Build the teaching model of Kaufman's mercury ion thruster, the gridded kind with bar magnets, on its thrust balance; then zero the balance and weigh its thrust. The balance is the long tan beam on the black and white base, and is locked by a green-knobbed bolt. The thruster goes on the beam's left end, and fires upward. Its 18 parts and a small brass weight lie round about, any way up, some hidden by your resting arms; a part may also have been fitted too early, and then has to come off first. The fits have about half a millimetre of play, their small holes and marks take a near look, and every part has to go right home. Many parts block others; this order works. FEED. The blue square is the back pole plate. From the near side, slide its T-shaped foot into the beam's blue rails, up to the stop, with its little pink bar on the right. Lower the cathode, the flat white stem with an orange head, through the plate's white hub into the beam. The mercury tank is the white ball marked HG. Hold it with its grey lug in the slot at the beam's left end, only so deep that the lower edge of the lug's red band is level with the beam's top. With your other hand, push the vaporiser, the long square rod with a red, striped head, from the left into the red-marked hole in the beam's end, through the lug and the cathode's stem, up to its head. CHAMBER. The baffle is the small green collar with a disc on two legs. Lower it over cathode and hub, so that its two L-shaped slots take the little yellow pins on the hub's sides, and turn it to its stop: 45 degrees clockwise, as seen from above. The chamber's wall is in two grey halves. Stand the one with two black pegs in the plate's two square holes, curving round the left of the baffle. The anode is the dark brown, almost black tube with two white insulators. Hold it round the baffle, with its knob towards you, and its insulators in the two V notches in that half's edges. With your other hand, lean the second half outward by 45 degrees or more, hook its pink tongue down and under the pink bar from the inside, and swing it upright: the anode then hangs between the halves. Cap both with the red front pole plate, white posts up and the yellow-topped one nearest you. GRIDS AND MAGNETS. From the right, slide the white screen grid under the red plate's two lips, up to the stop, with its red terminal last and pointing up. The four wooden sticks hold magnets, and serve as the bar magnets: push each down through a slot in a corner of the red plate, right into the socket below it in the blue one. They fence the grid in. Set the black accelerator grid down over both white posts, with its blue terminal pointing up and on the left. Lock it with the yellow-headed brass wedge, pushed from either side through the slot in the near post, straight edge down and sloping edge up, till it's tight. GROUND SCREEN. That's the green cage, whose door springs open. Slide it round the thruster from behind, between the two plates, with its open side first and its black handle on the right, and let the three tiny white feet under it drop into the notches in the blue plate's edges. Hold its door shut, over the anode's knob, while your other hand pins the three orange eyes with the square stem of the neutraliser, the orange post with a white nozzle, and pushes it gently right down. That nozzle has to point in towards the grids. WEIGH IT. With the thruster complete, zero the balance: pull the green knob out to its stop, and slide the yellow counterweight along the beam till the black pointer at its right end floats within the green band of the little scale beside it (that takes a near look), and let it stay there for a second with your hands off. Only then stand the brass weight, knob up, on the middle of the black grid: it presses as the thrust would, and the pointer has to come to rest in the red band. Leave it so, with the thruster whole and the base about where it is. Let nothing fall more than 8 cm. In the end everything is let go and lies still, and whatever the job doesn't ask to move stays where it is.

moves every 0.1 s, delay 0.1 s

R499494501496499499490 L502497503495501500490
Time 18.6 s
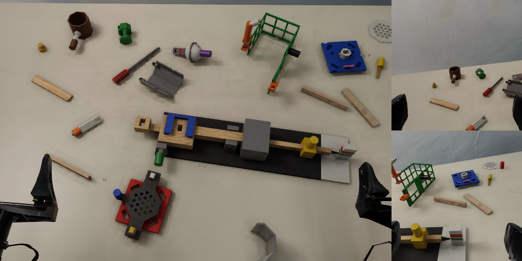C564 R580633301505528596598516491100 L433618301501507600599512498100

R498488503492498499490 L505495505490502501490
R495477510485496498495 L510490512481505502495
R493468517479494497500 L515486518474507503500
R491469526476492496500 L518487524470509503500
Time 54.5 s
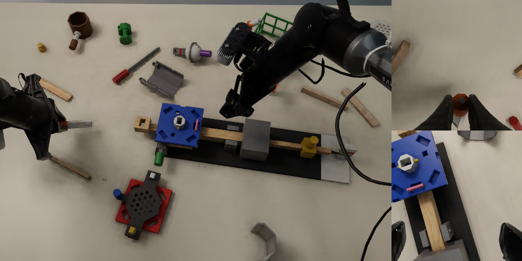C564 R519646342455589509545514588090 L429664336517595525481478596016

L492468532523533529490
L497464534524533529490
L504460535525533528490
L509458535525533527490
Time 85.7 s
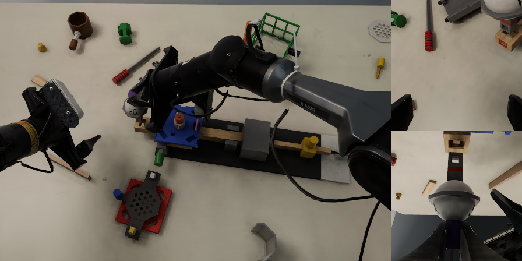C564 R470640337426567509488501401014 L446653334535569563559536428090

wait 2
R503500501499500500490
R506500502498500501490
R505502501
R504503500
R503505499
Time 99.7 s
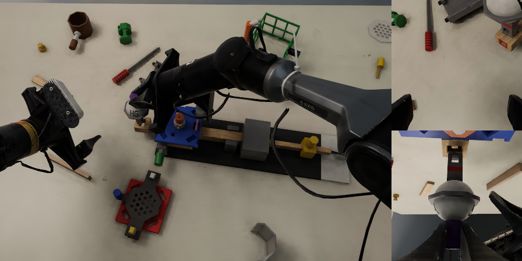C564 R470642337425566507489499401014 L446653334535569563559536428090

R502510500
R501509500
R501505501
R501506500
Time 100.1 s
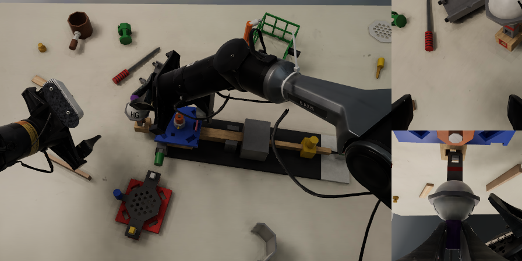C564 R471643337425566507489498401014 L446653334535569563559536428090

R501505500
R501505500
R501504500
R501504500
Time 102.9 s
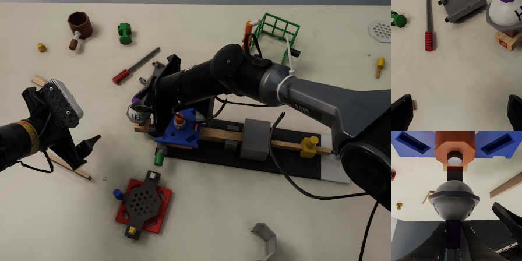C564 R471646338427568509486498401015 L446653334535569563559536428090

R498490498
R498489498
R499489499
R499488499
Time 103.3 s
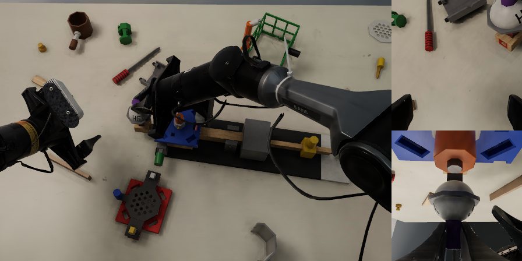C564 R471647337427568509486499401015 L446653334535569563559536428090

R499488499
R499488499
R499488499
R499488499
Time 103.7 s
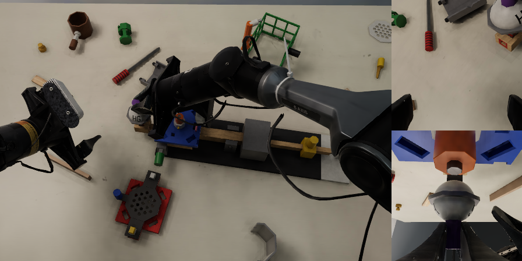C564 R471647337427568510487500401015 L446653334535569563559536428090

R499489499
R499489500
R499490500
R499490500
R499491500
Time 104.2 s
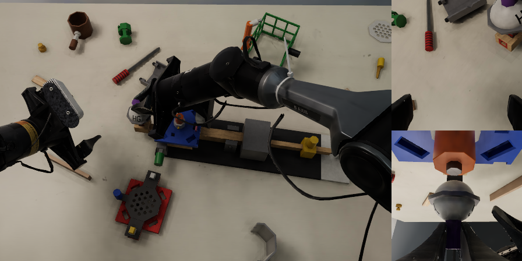C564 R471647337427568510486499401015 L446653334535569563559536428090

R499492500
R499497500
R499499501
R499500501
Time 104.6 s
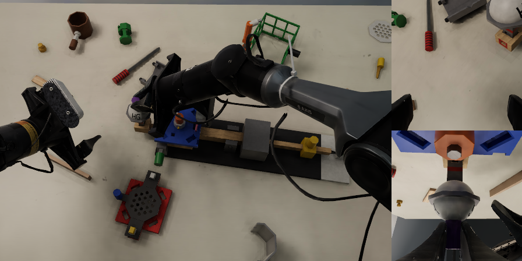C564 R471645337426567510486500401015 L446653334535569563559536428090

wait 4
R499502501
R500505501
R500508501
R500510501
R500510500
R500509500
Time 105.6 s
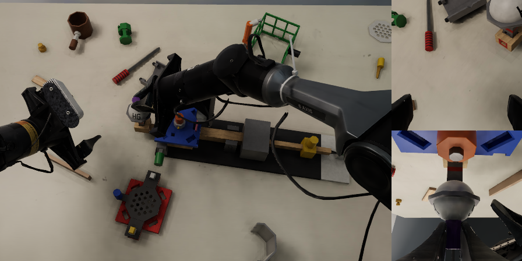C564 R471645337426566509487499401015 L446653334535569563559536428090

R500509500
R499509500
R499509500
R499509500
R500509500
R500508501
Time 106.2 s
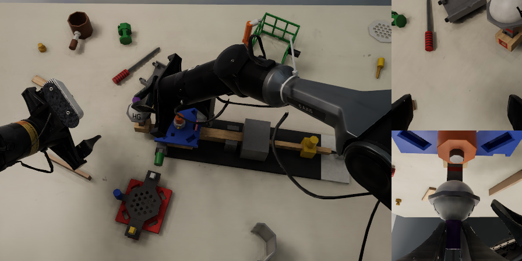C564 R471645337425566509487499401015 L446653334535569563559536428090

R500507501
R501505501
hold
hold
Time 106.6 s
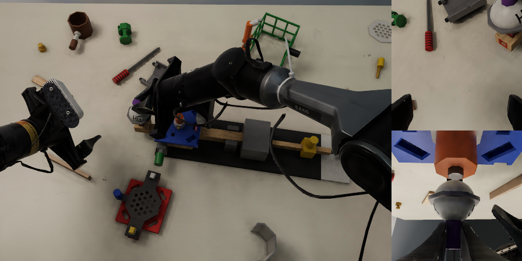C564 R471647337426566509487499401015 L446653334535569563559536428090

hold
L494497510502498502460
L489495520504496504460
L477489540507491509467
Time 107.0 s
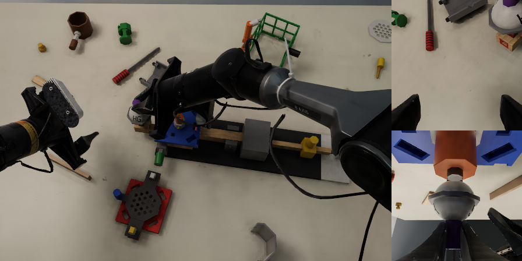C564 R471648337426567509486499401015 L445652335534569564560536429066

L467487554508486513486
L459485562507482515495
L455485564506479516500
L454488561501477516500
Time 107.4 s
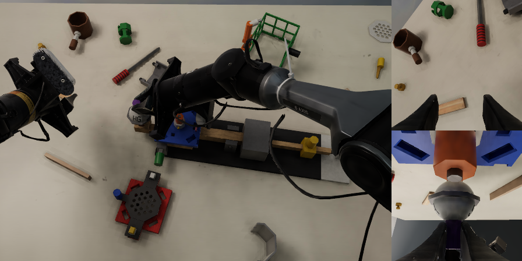C564 R471648337426567510486499401015 L434648352513567573564551443043

L456492557497476516500
L467501546489476512500
L478509535483478509500
L502520520475484501500
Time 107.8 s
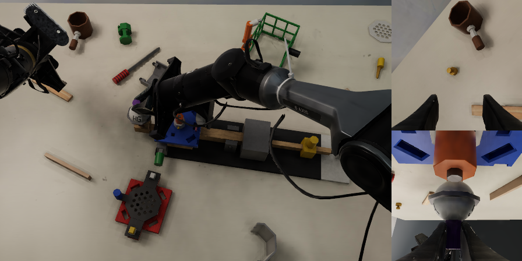C564 R471648337426567510486499401015 L419645371481569570568560459042

L520527509471488495500
L544530499468497490500
L561530492467503485500
L572524486469510482500
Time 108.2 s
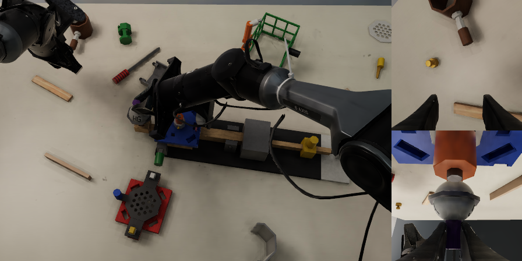C564 R471648337426567510486499401015 L425653376478588542577542452042

L576518483472514480500
L564511483478514482500
L551506486484512486500
L529503491491508492500
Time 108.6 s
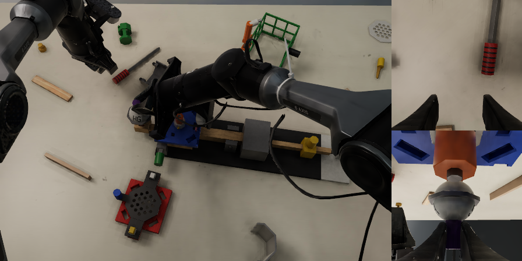C564 R471648337426567510486499401015 L447659372502599516576509436042

L514502496496505497500
L506501499499503499500
L503501500
L503501501
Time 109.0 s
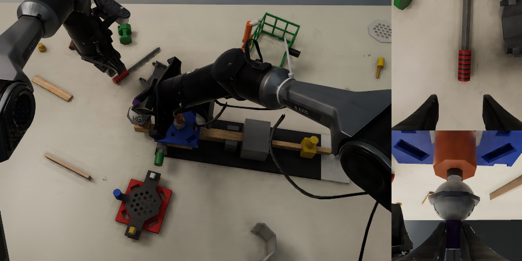C564 R471648337426567510486499401015 L452659370507599511574502433042

L503501500
L502501500
L502501500
hold
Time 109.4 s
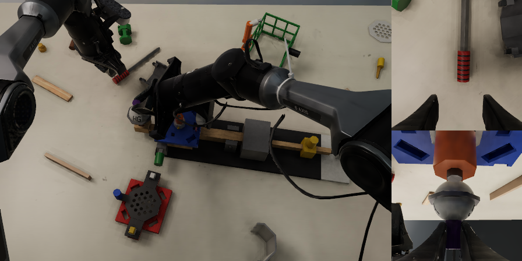C564 R471648337426567510486499401015 L452659370507599511573502432042

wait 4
L502506501
L504511502
L506522504500501499500
L507530505
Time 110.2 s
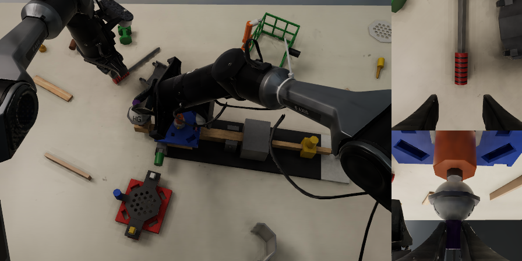C564 R471648337426567510486499401015 L453662370508599510573502432042

L505532505
L504531503
L502524502
L501516501
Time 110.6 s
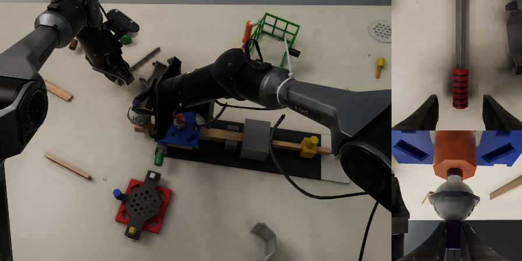C564 R471648337426567510486499401015 L455671372509599511572501431042

L501509500
L500505500
L500503499500500500483
L499503499499500500483
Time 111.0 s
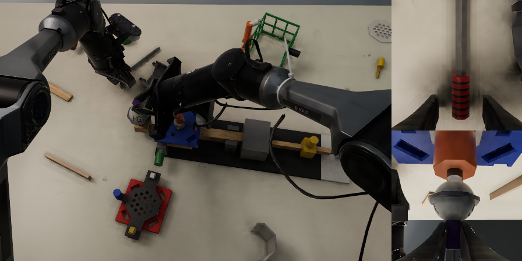C564 R471648337426567510486499401015 L455673372509599511572501431038

L499503499500500500492
L499503499
hold
hold
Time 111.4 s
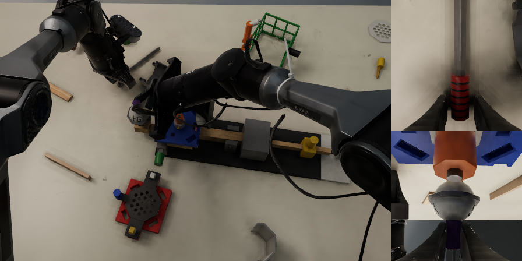C564 R471648337426567510486499401015 L455674372509599510572501431026

L500500500500500500474
L500499500500500500474
L500499500500500500486
L500499500500500500486
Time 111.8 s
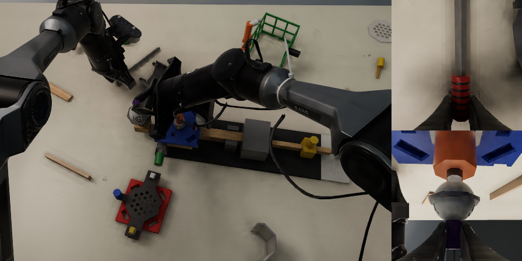C564 R471648337426567510486499401015 L455674372509599511572501431016

L500499500500500500486
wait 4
L500494500
L500489501
L498478501
L497468503502500501490
L487462510508501503490
L477462517514503506490
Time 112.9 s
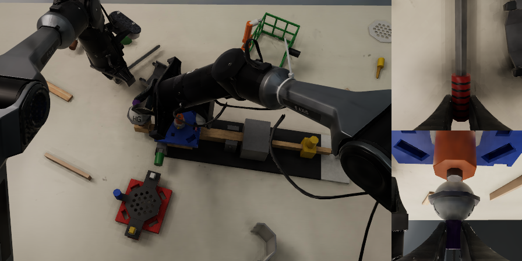C564 R471648337426567510486499401015 L455670371509599510572501430016

L461464526522507511490
L449466533529510516490
L443463534533514520490
L444457533535517522490
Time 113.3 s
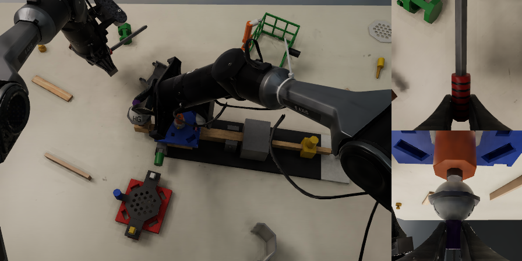C564 R471648337426567510486499401015 L445659378500595531564524427016

L449453526535520523490
L453452519534521524490
L458468504527521523490
L461483491522521522490
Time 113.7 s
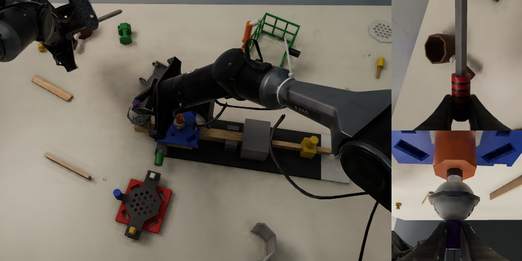C564 R471648337426567510486499401015 L428648383489577563537562431016

L473503474514522517490
L484516463509523513490
L501522455504525507490
L515524450501526500490
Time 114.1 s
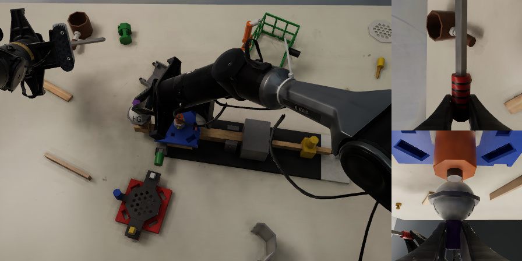C564 R471648337426567510486499401015 L419651373492566575507575434016

L526523447498525495490
L530521446496522492490
L530518452496518491490
L530516457496515491490
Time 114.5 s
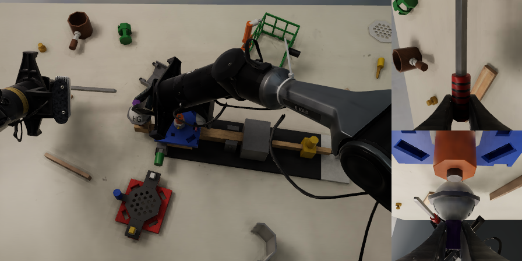C564 R471648337426567510486499401015 L427660354514569571491572432016

L524515471498510493490
L519514483499506495490
L512511493501503497490
L507511497
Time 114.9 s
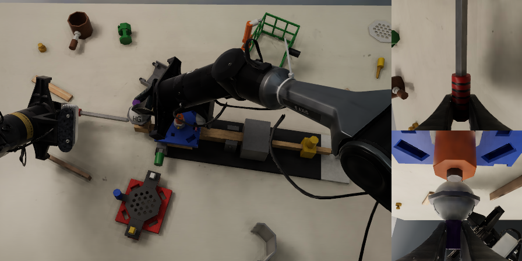C564 R471648337426567510486499401015 L434665344526570567487571431016

L506507499
L505504500
L504502500
L504502499
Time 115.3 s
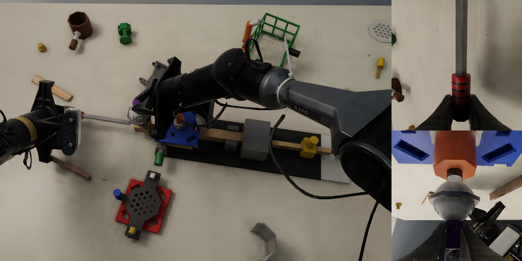C564 R471648337426567510486499401015 L434667344526569567488572431016

L504502499
L504502499
L503501499
L502501500
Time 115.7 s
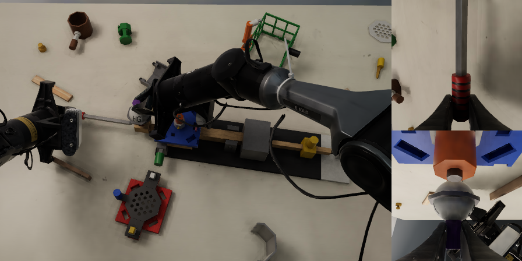C564 R471648337426567510486499401015 L435667344527569567488572431016

hold
hold
hold
hold
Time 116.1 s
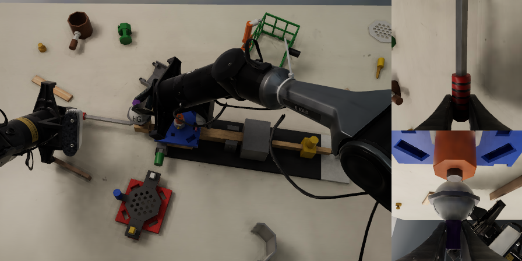C564 R471648337426567510486499401015 L435667344528569567489572431016

L500500500
L501501500499499499490
L502501500
L503501500
L503501500
L503501500
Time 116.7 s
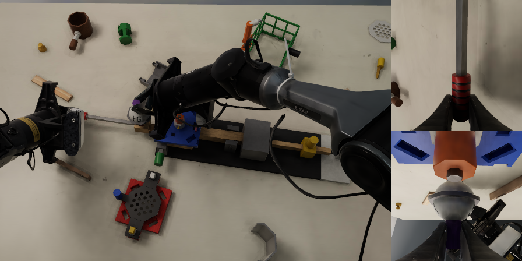C564 R471648337426567510486499401015 L436667344528569567490572431016

L503501499
L504501498
L505501497
L507501497
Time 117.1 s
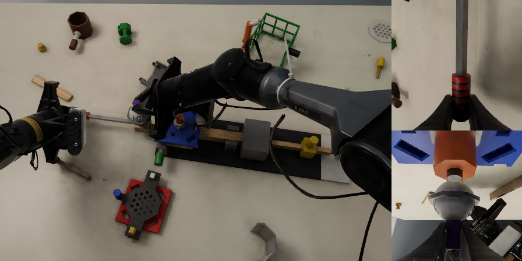C564 R471648337426567510486499401015 L438668344528569567491571430016

L504500499
hold
hold
L498499500
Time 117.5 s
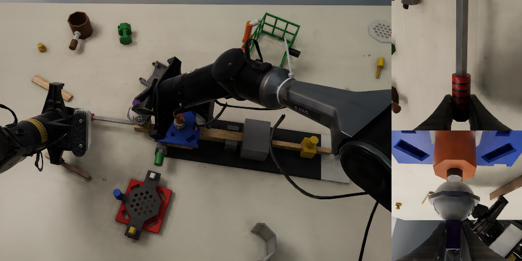C564 R471648337426567510486499401015 L440668344529569567491571430016

L498499500
L498499500
L498499500
L498499500
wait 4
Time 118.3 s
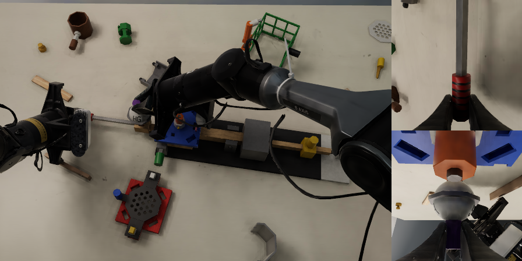C564 R471648337426567510486499401015 L439668344528569567490571430016

L502500499500501500509
L504500499
L505500498
L507500498
L507500498
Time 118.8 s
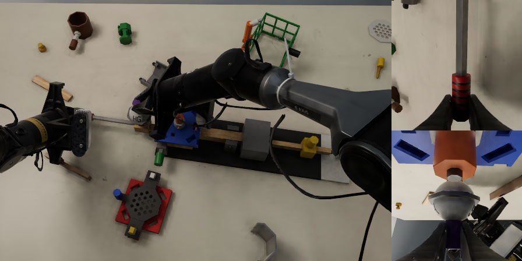C564 R471648337426567510486499401015 L440667344528569567490571431016

L507500498
L505500498
L504501498
L503501499
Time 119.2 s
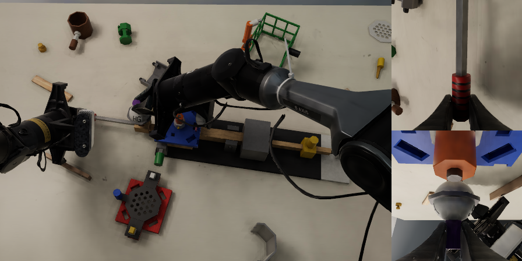C564 R471648337426567510486499401015 L441667343528569567490571431016

L503500499
L503500499
L503501499
L503501499
L502500499
hold
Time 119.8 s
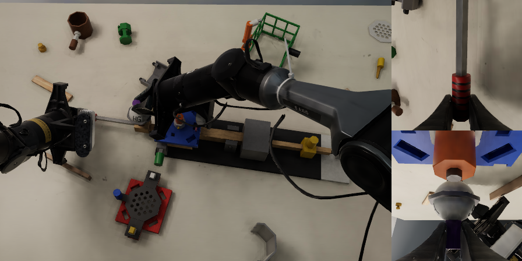C564 R471648337426567510486499401015 L441667343528569567489571431016

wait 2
R498500499
R497501499501499501490
R497501499501499501517
R498501499500499501517
R498501499500500501512
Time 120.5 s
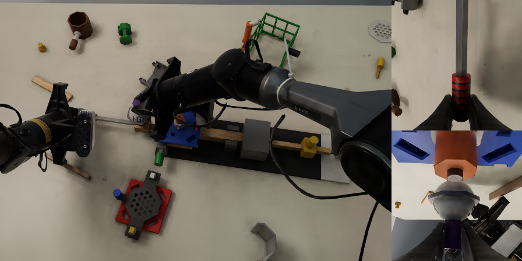C564 R471648337426566510487500401023 L441668343528569566490571430016

R498501499
R498501499
R499502499
R505499499
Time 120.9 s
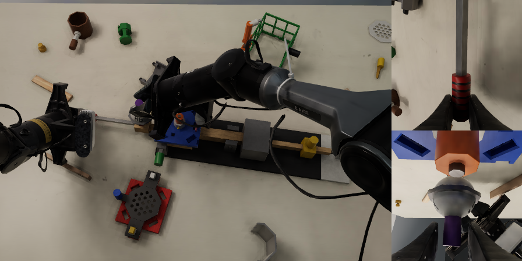C564 R470647337425566510487500401030 L441668343528569566490571430016

R510495499
R518487497
R525480497501500499500
R535478495507496497540
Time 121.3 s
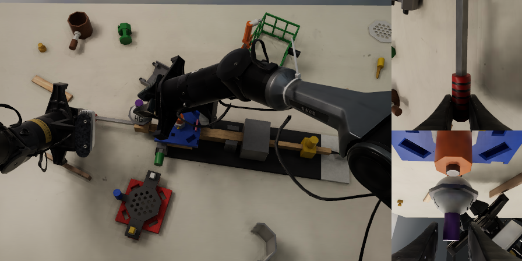C564 R473645337425566511486500401030 L441668343528569566490571430016

R541479492513493494540
R549483489524487489540
R553485487531483486526
R557489485536480482512
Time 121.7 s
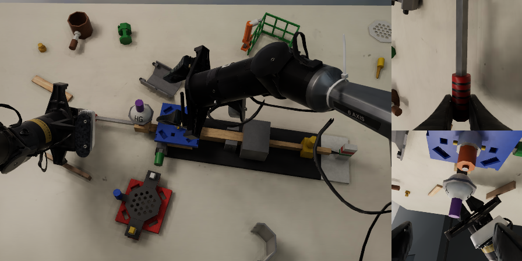C564 R487637334428568516495518402082 L441668343528569566490571430016

R558492485539480481500
R558496483539479478500
R558498481538479477500
R556501479537478475500
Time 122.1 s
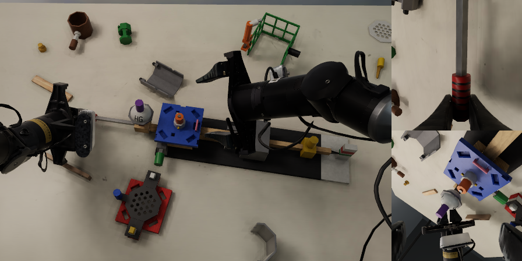C564 R506634328435570529523554419090 L441668343528569566490571430016

R556504477536478474500
R552508476534478473500
R550510476532479472500
R540510481525483477500
